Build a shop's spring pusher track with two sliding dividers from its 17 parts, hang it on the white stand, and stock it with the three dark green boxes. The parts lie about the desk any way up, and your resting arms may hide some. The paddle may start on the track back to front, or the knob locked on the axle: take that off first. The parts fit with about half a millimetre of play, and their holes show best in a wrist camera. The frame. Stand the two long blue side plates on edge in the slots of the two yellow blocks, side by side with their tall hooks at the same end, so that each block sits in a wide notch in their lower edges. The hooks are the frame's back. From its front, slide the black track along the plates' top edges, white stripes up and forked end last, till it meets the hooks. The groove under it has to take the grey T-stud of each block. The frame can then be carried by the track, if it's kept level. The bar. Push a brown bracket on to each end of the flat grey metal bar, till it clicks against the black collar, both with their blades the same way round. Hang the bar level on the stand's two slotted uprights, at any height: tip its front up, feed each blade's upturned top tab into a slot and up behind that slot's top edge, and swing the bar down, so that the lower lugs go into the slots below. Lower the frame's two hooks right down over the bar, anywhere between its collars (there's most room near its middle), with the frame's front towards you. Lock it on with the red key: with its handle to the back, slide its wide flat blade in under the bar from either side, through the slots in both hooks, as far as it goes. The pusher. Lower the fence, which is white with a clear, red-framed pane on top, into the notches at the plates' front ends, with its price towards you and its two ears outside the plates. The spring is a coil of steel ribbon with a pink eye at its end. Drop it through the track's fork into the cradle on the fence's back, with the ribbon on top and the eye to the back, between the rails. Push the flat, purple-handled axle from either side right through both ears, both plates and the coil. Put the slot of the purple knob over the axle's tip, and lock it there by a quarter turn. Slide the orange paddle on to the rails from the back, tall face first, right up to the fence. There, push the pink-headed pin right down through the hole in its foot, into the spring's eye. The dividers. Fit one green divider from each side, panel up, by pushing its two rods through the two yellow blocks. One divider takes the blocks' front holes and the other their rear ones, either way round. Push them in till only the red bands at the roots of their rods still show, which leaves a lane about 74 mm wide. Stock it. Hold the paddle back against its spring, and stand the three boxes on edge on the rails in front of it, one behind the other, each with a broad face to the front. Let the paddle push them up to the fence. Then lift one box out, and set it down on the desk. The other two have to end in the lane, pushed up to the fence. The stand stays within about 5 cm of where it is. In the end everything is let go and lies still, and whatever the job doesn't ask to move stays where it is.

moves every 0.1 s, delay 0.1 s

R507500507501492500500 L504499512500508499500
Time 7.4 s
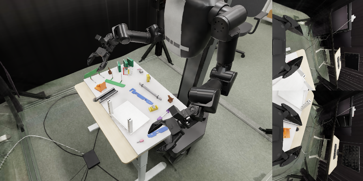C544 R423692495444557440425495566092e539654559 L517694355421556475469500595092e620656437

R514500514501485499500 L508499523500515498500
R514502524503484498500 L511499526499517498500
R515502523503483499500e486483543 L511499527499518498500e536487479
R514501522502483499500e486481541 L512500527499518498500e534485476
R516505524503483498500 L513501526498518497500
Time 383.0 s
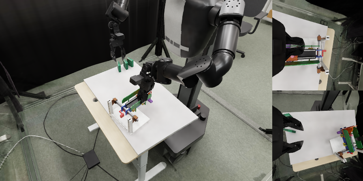C544 R470694525510597476410499457049e496581600 L508709433478596481431499573003e573611385

L497500503
hold
hold
hold
L500500500500500500514
L500500500500500500514
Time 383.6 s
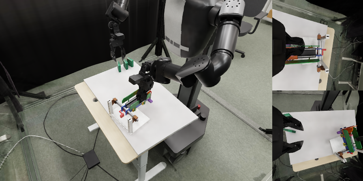C544 R470694525510597476410499457049e496581600 L507709434478596481431499573004e572612386

L500500500500500500511
L500500500500500500505
hold
hold
hold
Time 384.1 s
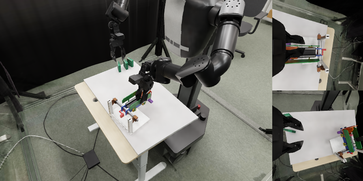C544 R470694525510597476410499457049e496581600 L507709434478596481431499573015e572611386

hold
L503489502
L505478504
L503471509501500499500
L501470511502500498500
L490480518505500496500
L483491522506500493500
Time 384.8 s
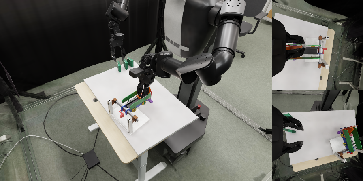C544 R470694525510597476410499457049e496581600 L509699438482597483431499572015e570608385

L480495519506500494500e474489513
L486496510503500497500e482487507
L489498505501500498500
L493501509503500496500
L491500510503500496500
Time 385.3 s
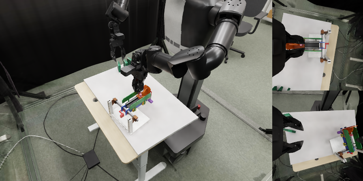C544 R470694525510597476410499457049e496581600 L502697446492599492431500572015e561604390

L491500508502500497500e488494508
L493500506502500498500e490494506
L494500503501501498500
L495501504
L494500506501500498500
